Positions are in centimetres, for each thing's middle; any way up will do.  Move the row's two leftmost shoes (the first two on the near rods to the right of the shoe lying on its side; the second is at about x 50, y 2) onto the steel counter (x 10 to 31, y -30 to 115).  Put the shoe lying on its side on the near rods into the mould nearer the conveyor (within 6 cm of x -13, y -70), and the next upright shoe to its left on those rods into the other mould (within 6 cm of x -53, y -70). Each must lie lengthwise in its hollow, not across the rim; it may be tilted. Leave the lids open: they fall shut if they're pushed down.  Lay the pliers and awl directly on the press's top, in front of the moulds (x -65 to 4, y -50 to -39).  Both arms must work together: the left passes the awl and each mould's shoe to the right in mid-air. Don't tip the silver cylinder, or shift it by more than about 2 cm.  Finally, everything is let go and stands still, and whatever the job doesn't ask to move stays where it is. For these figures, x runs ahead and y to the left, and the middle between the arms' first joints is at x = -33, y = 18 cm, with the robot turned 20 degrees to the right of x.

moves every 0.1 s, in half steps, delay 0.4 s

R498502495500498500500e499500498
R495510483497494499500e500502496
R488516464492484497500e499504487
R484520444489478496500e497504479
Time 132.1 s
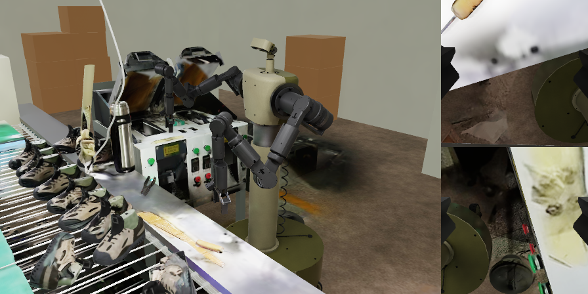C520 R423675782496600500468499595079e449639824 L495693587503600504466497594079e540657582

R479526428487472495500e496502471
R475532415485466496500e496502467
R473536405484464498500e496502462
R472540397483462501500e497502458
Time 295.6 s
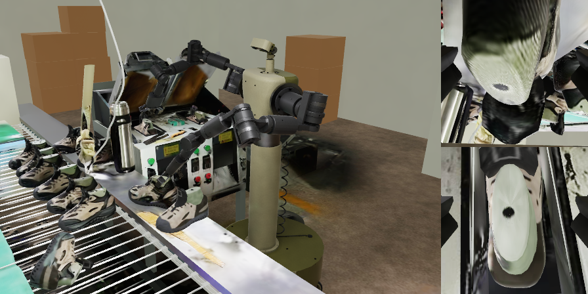C520 R383668845462576552585506553077e458580851 L427698662447576538454512412076e515594587

L508474494
L508476494
L508476492
L508476492
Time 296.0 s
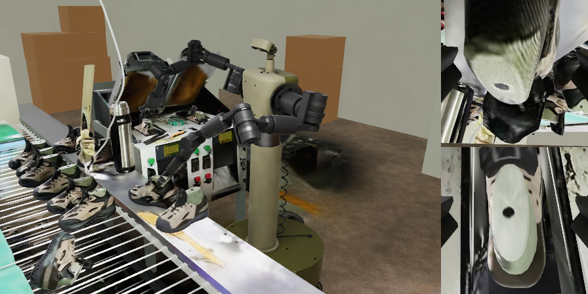C520 R383668845462576552585506553077e458580851 L428697661448576538454512412076e516593586

L508478494
L508480494
L508478494
L508476494
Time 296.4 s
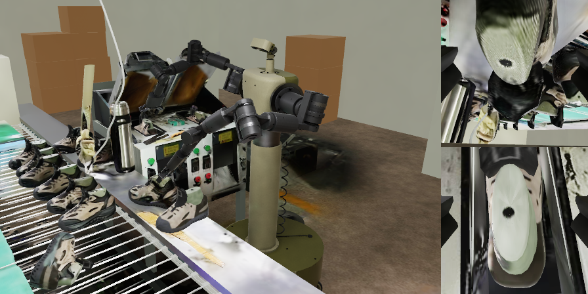C520 R383668845462576552585506553077e458580851 L429691660447576538454512412076e518589585

L508476492
L508474492
L510474493
L508478494
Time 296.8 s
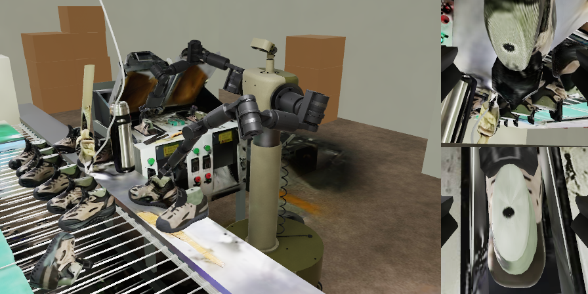C520 R383668845462576552585506553077e458580851 L430686659447576538454512412076e519585583

L505490496
hold
L502504499
L502504499
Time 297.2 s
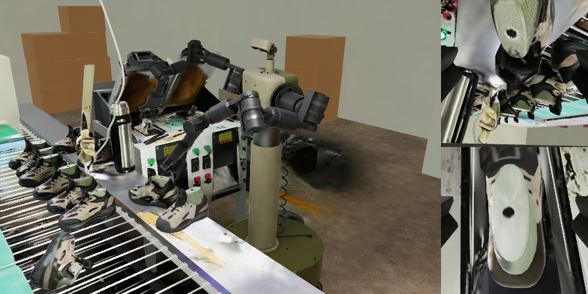C520 R383668845462576552585506553077e458580851 L431680658447576538454512412076e521581581

hold
hold
hold
hold
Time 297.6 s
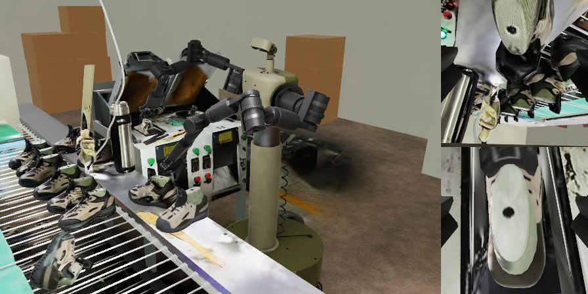C520 R383668845462576552585506553077e458580851 L432679658447576538454512412076e522581581

hold
hold
hold
hold
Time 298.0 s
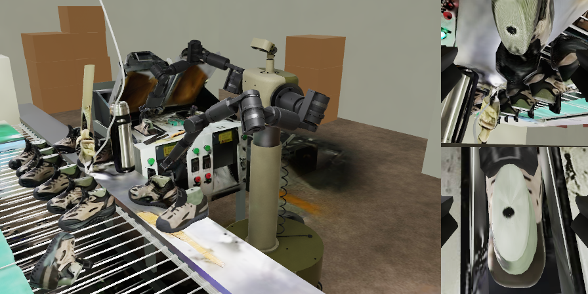C520 R383668845462576552585506553077e458580851 L432679658448576538454512412076e522581581

hold
hold
hold
hold
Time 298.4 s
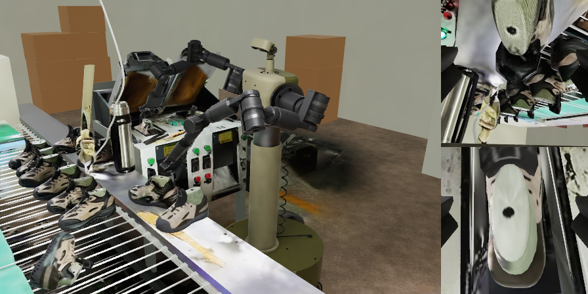C520 R383668845462576552585506553077e458580851 L432679658448576538454512412076e522581581

hold
hold
hold
hold
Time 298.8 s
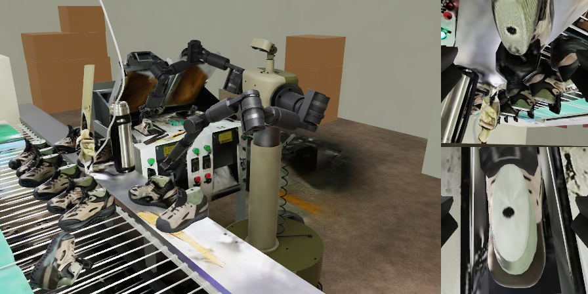C520 R383668845462576552585506553077e458580851 L432679658448576538454512412076e522581581

done
